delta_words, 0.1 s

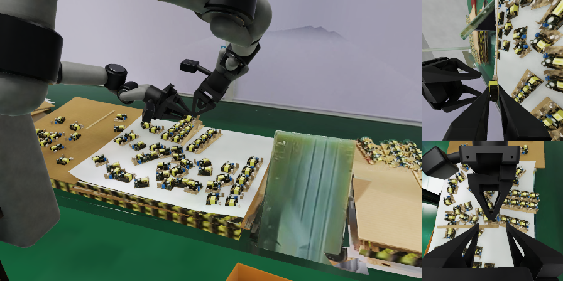R -39 371 864, -55 82 16, 27 0 96, 53. L -69 395 869, 87 43 -24, -41 90 11, 16. Camera 522, 0 48 88, 100 0 0

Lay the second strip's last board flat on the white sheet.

R left 10 down 9 near 1 tipaway 0 open 1 L right 0 close 16
